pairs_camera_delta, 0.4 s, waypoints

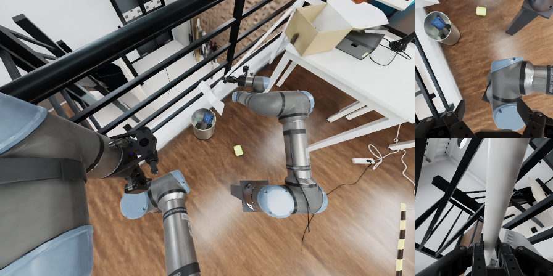R 120 -451 934, -94 -22 25, 30 -21 93, 21. L -197 92 392, 0 33 95, 39 87 -30, 87. Camera 1322, 0 -33 -94

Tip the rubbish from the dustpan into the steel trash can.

R: position x=+64 y=-3 z=+48 rotation rx=+6.6 ry=+14.0 rz=-4.5 grip=-21 | L: position x=+0 y=+0 z=+0
